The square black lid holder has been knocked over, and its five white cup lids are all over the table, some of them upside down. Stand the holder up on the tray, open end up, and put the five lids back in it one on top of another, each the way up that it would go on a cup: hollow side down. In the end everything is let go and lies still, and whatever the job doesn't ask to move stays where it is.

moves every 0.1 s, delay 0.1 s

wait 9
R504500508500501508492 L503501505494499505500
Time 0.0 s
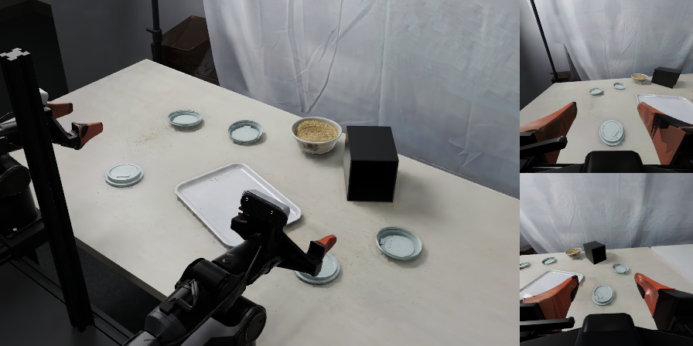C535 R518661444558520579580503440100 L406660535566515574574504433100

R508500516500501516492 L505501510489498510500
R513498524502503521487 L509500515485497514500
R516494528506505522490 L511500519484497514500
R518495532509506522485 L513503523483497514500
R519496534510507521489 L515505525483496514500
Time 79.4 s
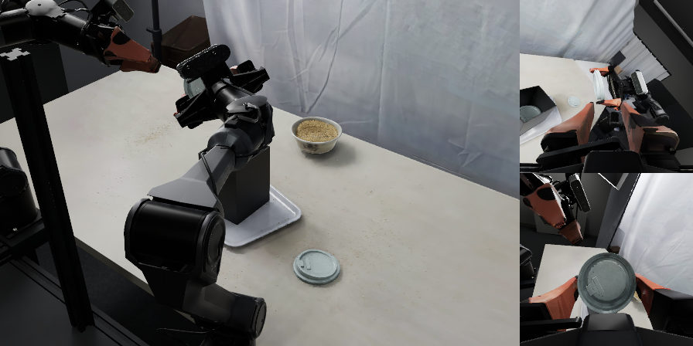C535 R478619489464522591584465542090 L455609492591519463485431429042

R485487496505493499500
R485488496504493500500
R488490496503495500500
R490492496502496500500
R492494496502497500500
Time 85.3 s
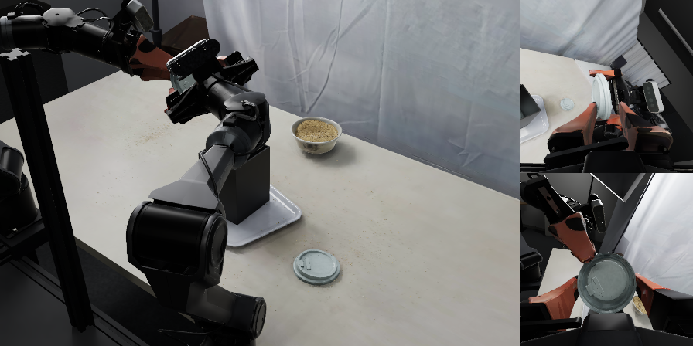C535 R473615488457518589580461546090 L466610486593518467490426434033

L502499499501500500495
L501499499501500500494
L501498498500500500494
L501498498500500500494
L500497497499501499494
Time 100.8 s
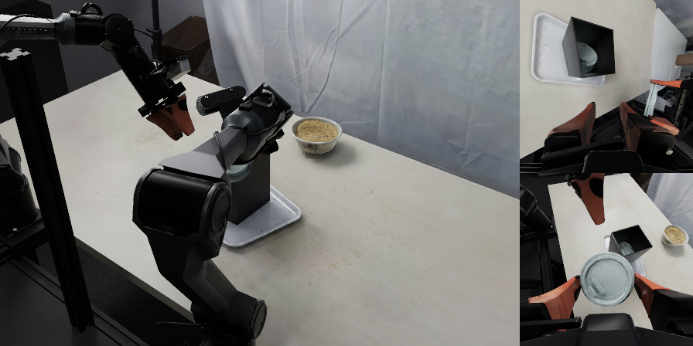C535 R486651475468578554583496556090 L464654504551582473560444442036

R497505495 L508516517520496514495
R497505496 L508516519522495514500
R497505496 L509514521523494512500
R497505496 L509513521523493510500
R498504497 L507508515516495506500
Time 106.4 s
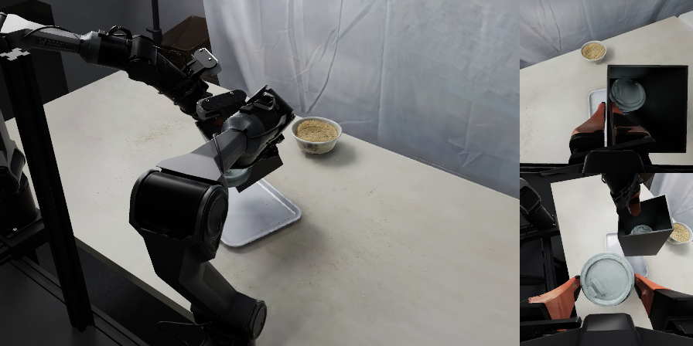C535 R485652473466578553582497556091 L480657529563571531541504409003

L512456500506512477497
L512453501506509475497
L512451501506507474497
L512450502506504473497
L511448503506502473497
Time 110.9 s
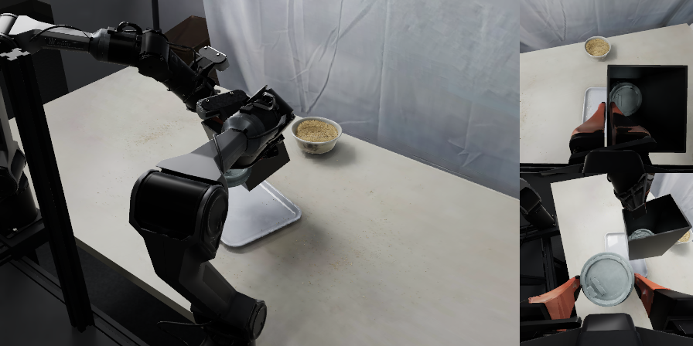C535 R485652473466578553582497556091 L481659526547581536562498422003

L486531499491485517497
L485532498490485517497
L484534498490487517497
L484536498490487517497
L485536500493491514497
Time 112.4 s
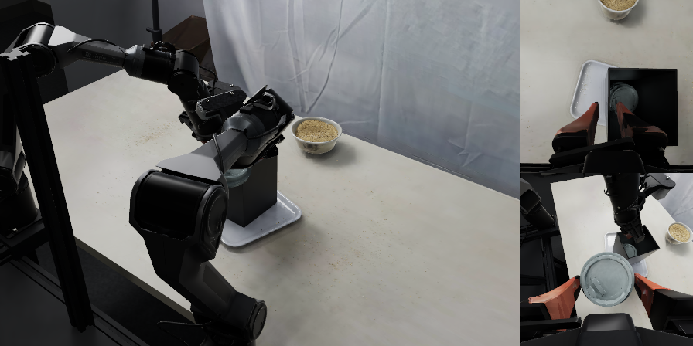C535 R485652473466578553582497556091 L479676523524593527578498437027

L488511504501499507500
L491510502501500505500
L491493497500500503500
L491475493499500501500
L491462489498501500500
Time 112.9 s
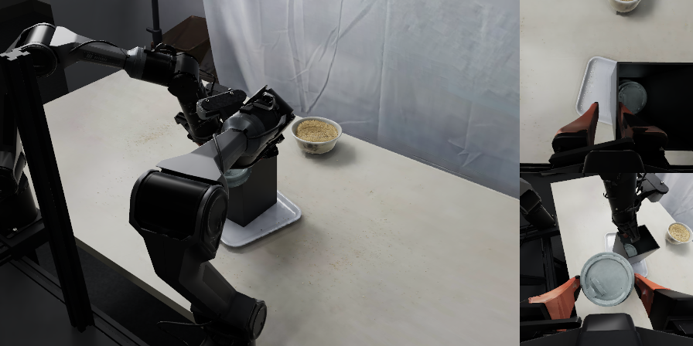C535 R485652473466578553582497556091 L475675523518595527579503439027

L491461483491503496500
L490467478484506494500
L490474475480507491507
L489479475479507490507
L490481475479507489506
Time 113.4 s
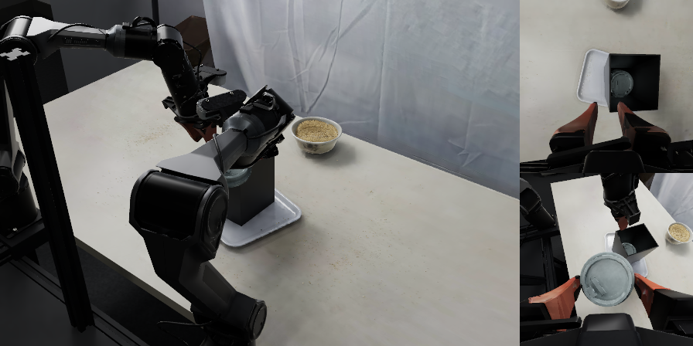C535 R485652473466578553582497556091 L470665517525597508575487436033

L493480475479507487500
L495477476480506484505
L495476476481506483500
R496502507 L495474477482504482500
R492504515 L496474477483504481500
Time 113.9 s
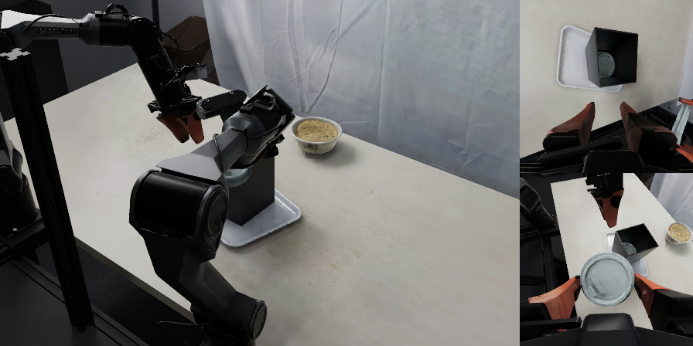C535 R485652473466578552582498557091 L465658508540589480566457438039

R490505521 L496473478484502479500
R492505525 L497473479485501479500
R497501519502502498500 L500478486490500484500
R498499518502502498500 L500479489491500485500
R498499518502502498500 L499480490492499485500
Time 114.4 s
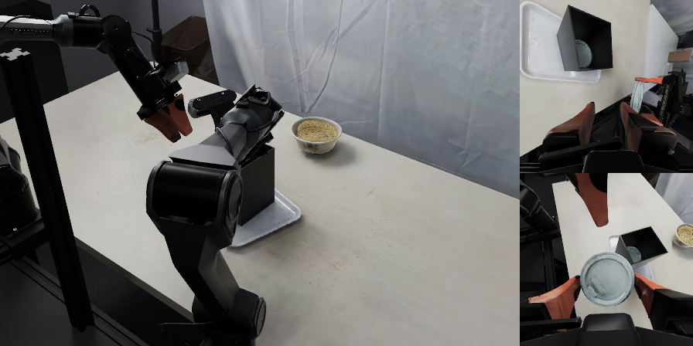C535 R480655479465579551582500557091 L463651500557574463553433448039

R498500519502502498500 L499481490492499486500
R500499515502501498500 L501483493495499488500
R500498514503501498500 L502487497497499492500
R500498514503501498500 L503491499499498495500
R499498515502501498500 L503493500500498496500
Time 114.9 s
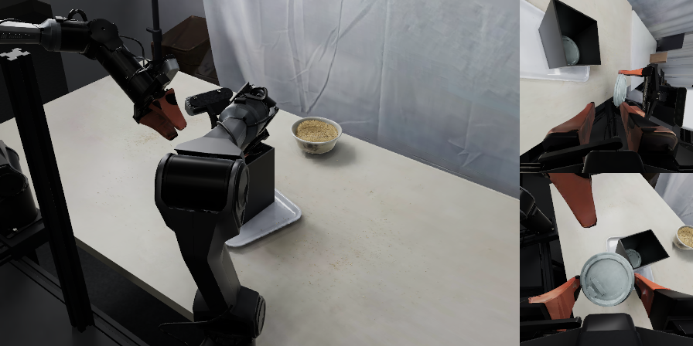C535 R478656483465579551582499557091 L462648498564564459546424453039

R499498515 L503493500500499497500
R499498514502501498500 L503493499500499497500
R500498512503501498500 L502494499
R501497510503501498500 L502496500
R502497508502501498500 L501498500
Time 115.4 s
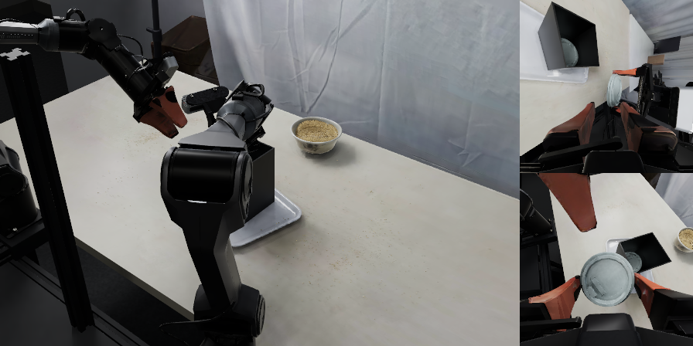C535 R477657486466579551582499557091 L462646498566563460544423454039

R502497507
R503496507
R503496506
R502497505
R501498503
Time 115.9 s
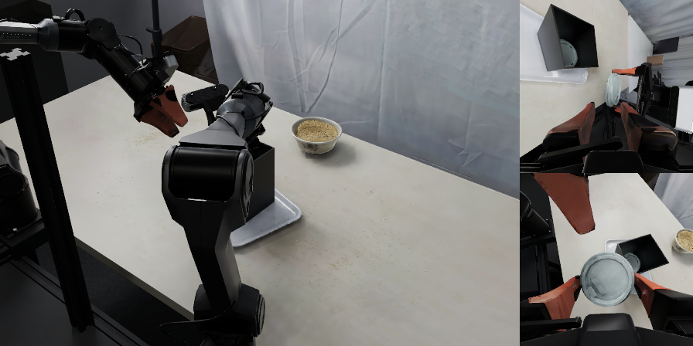C535 R477656487467579552582497557091 L462646498567563460544423454039

R501499502
hold
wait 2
L506504495
L511508491499500500500
L513510490
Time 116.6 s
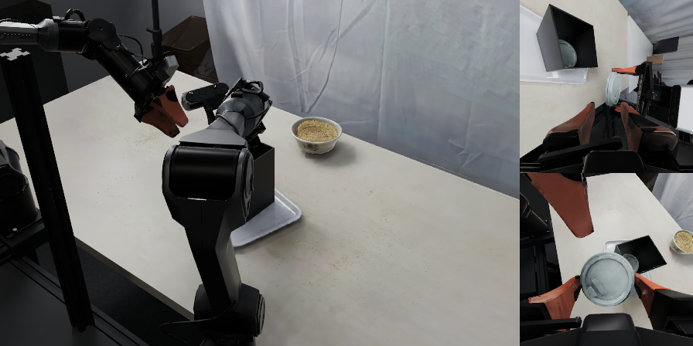C535 R478656487467579552582497557091 L464646497567562460543423453039

L511511493
L509511494
L507511495
L507511495
L507511496
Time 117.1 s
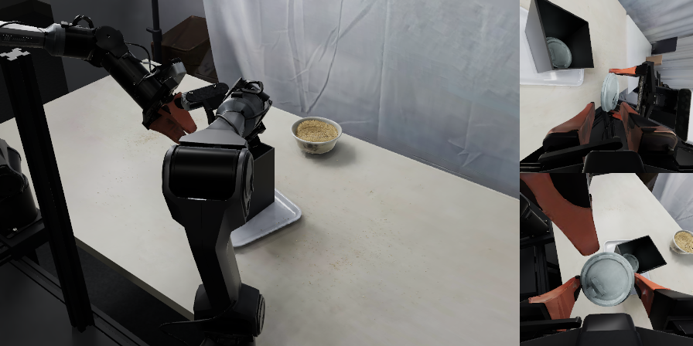C535 R478656487467579552582497557091 L468649494568562460543422454039

L507511496
L507511496
L505509497
L503508498
L501506499
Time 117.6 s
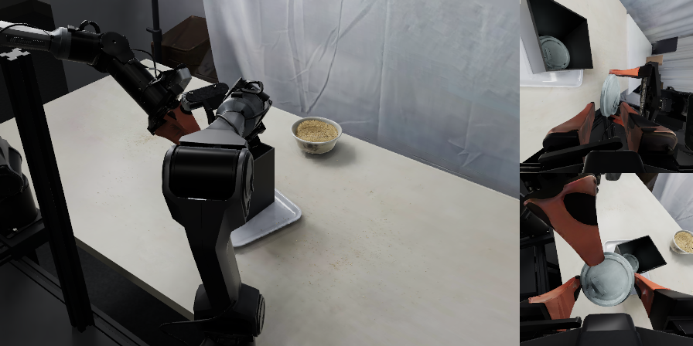C535 R478656487467579552582497557091 L470651493568562460543422454039

L500506499499500501495
L500506499499500501495
L500505499499500501494
L501504500499500501494
L500503500499500501494
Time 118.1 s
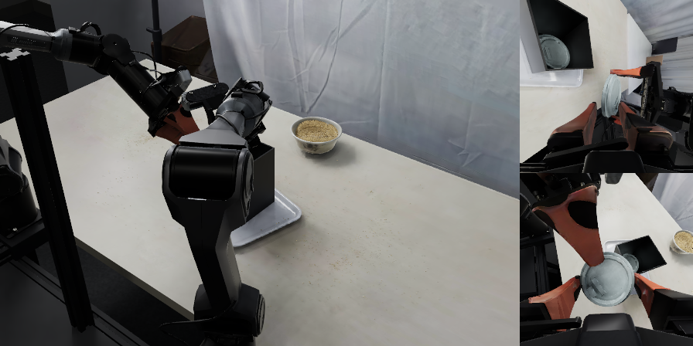C535 R478656487467579552582497557091 L470652493568561459543422454031

L500502500500500501494
L500501500500500500494
L500500500500500500494
L500500500500500500494
L500500500500500500494
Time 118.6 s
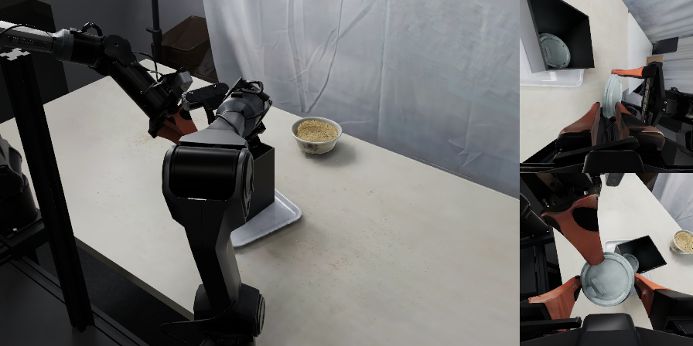C535 R477656487467579552582497557091 L470652493567562459544422455019

L500500500500500500494
L500500501500500500494
L500500500500500500495
L500500500500500500495
L500500500500500500507
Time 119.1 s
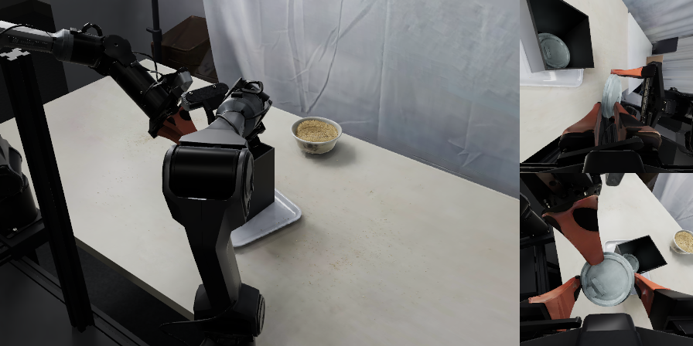C535 R477656487467579552582497557091 L470652493567562459544422455017

hold
hold
hold
R500500500501500501514
R499500500500500500510
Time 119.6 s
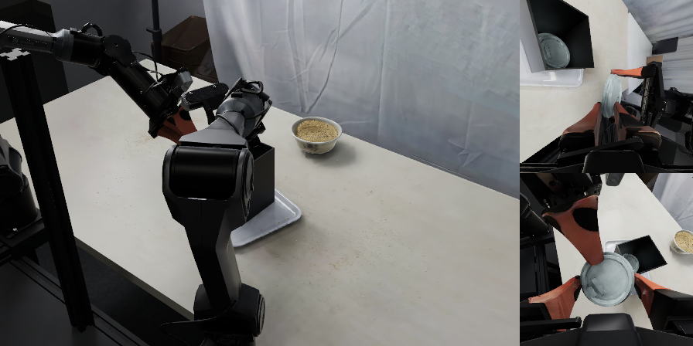C535 R477656487467579552582497557096 L470652493567562459544422455017

R499500500500500500506
hold
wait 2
R505489491
R509477483
R510472478
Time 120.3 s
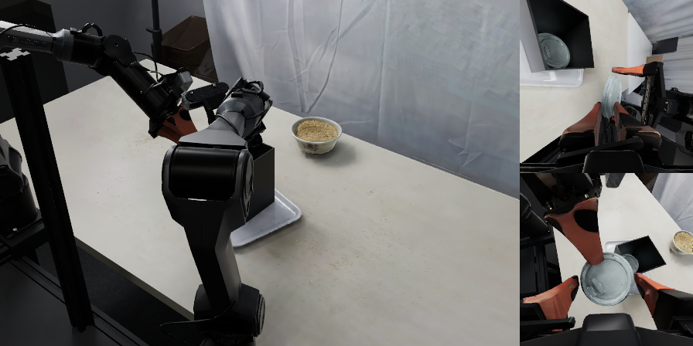C535 R479653486467578554583496556099 L470652493567562459544422455017

R507481483 L503499505497495506500
R503492489 L506499509494490511500
R501498494 L508497512491486515500
R500499496 L508497513490484516500
R500499496 L507497513491483516500
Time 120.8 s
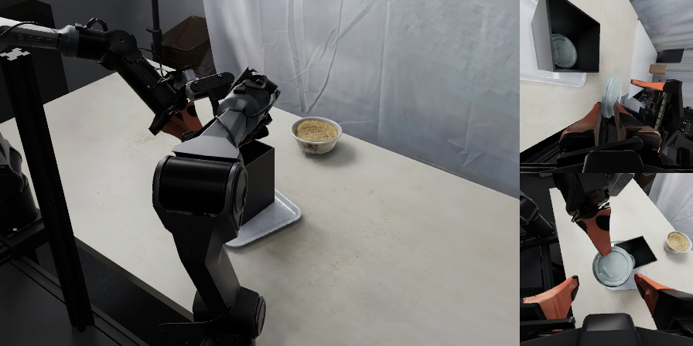C535 R480648483467578553582497556099 L473652497564568464561427470017

R500499496 L507497513491483516500
R500499497 L507497513492482515500
R500499498 L507497513493481514500
L507497513493480514500
L507497513494480513500
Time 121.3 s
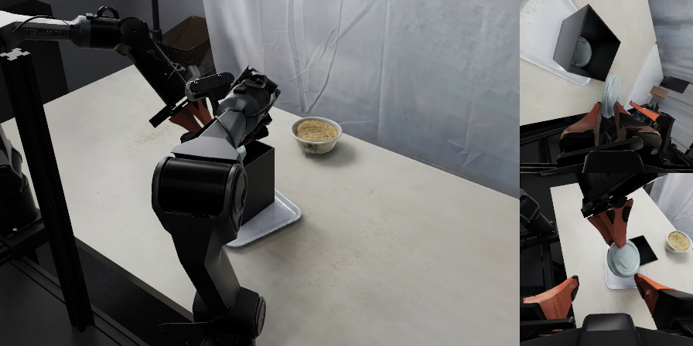C535 R480648482467579552582497557099 L476651502559576472578437494017

L507497513494479512500
L507497513495479511500
L507496514495478510500
L507496514495477510500
L507496515496477509500
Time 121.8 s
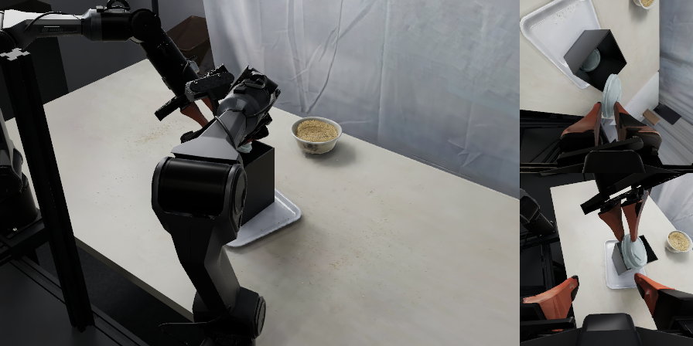C535 R480648482467579552582497557099 L480650509554583484583451526017

L507496515496476508500
L506496515497476507500
L506496514497476506500
L504497510498483504500
L503501507498488503500
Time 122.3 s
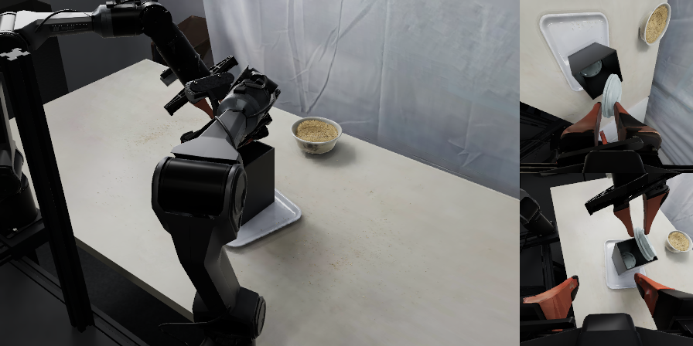C535 R480648482467579552582497557099 L482649514550586495576459551017

L502504505499492503500
L502505505499493503500
L502505505499493503500
L502505505499494503500
L503505504499494503500
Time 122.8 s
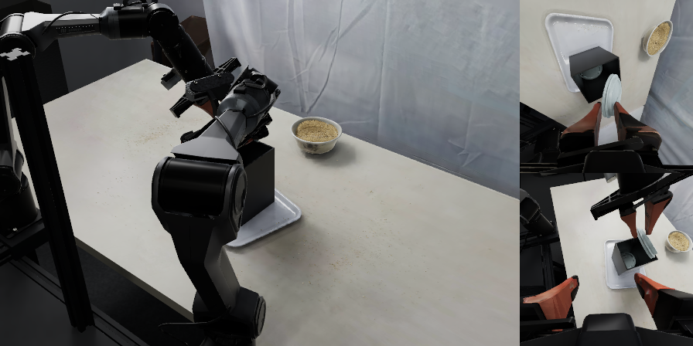C535 R480648482467579552582497557099 L484652516547588497572463558017

L502503503499495502500
L500500502500497501500
L499498501
L499498501
L499498501
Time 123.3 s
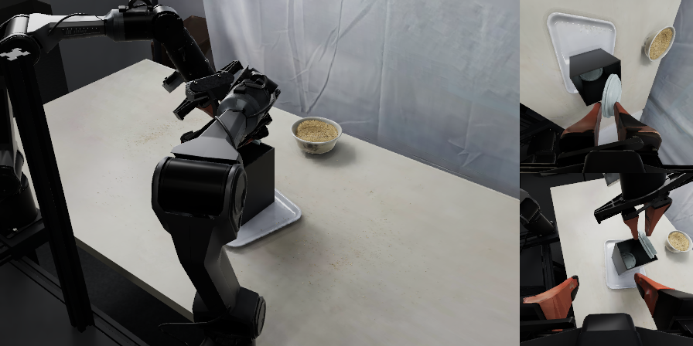C535 R480648482467579552582497557099 L484653516546589498571465561017

L499497500
L500498500
L500497500
L500498500
hold
hold
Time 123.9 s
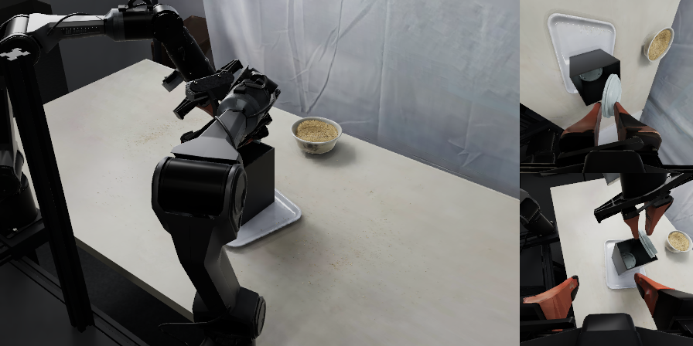C535 R480648482467579552582497557099 L484653516546589499570465562017

hold
L502515500498498503500
L504529500497496506500
L505532500496496507500
L504535501496496507500
L504534501497497505500
L503531501497498504500
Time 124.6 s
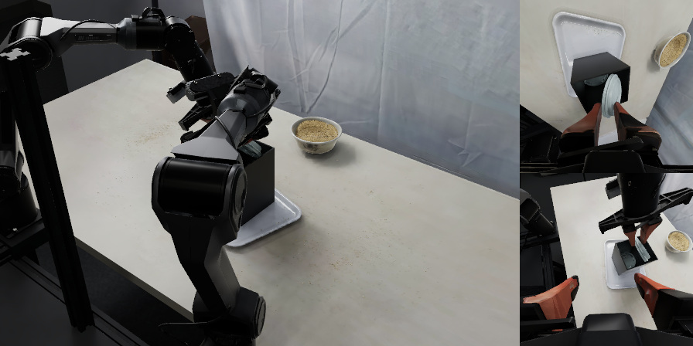C535 R480648482467579552582497557099 L485663516538592497571473566017

L503524501498498503500
L502520501498499502500
L502517500
L502517500
L502516500498499501500
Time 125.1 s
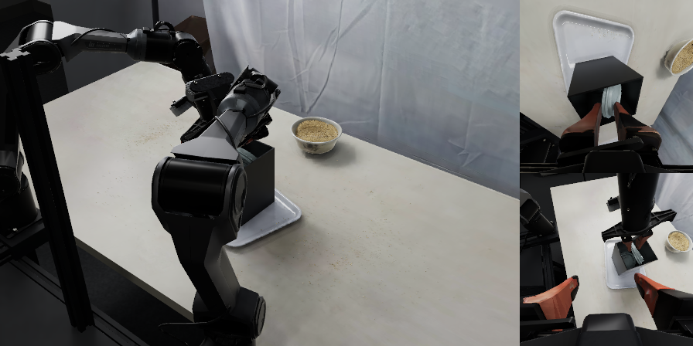C535 R480648482467579552582497557099 L485671517535594496571476567017

L501512500
L501511500
L501511500
L501512500
L501513500
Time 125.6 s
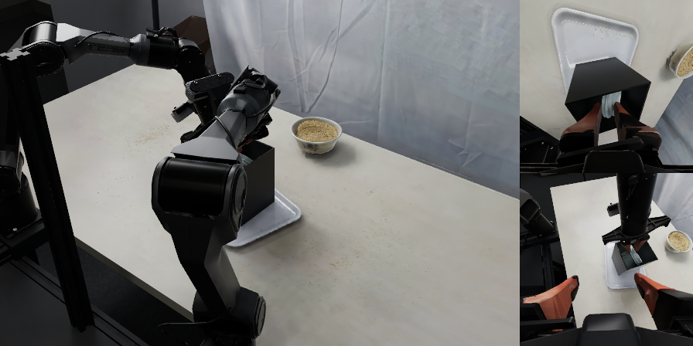C535 R480648482467579552582497557099 L485674517534594496570478568017

L501510500
L501507500
L501505500
L500504500
L500504500
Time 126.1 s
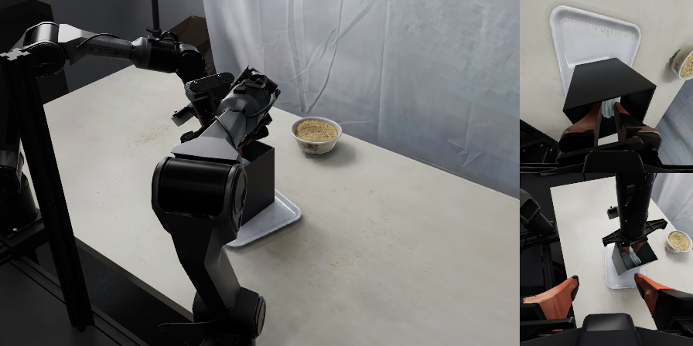C535 R480648482467579552582497557099 L486676516534594495570478568017

L500503500
hold
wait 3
L499502500
L499503500
L499503500
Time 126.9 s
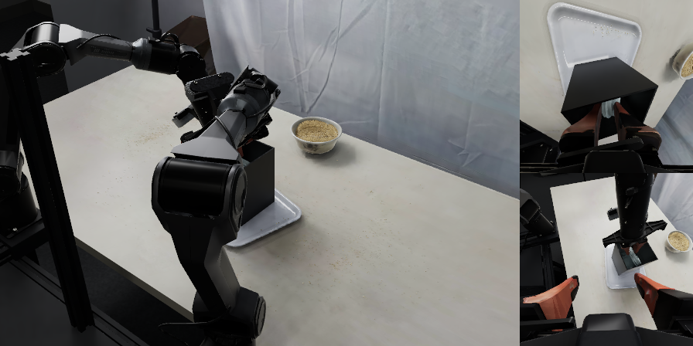C535 R480648482467579552582497557099 L486676516535594495570477567017

L499502500
L499502499500500501520
L498502499500500501520
L499500499500500500511
L500498500
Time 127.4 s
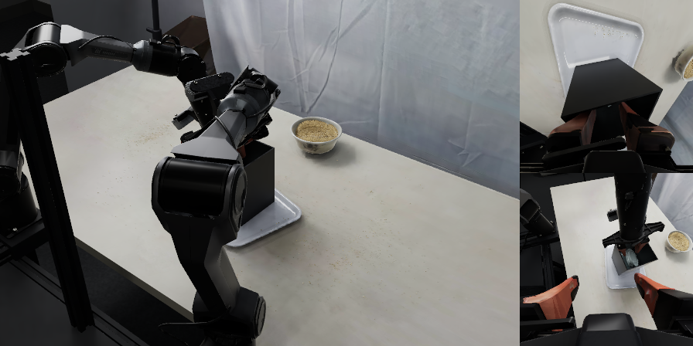C535 R480648482467579552582497557099 L485678516534594495571478568037

L501497500
L501497500
L501497500
L501497500
L501497500
L498489497
L495482493
L492463495502501497508
L490448498503502495508
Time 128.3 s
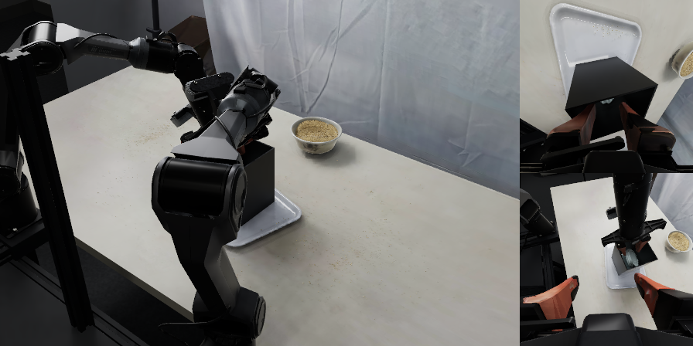C535 R480648482467579552582497557099 L485673515536593495570477567041

L495437503505504492528
L500433506507505489525
L501456506506504493512
L499479506504502497500
L498496505
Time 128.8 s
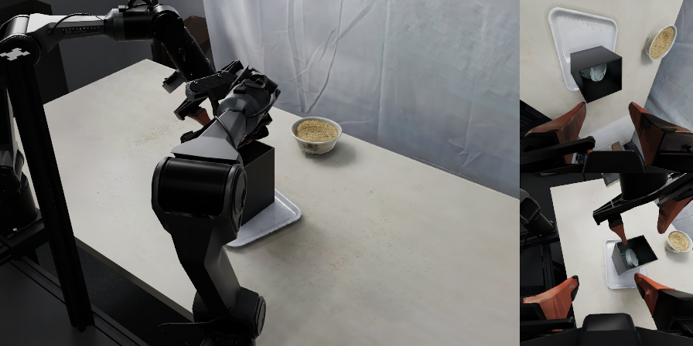C535 R480648482467579552582497557099 L485651515546589498570465562069

L498500504
L499499504
L499500504
L499499504
L500500502
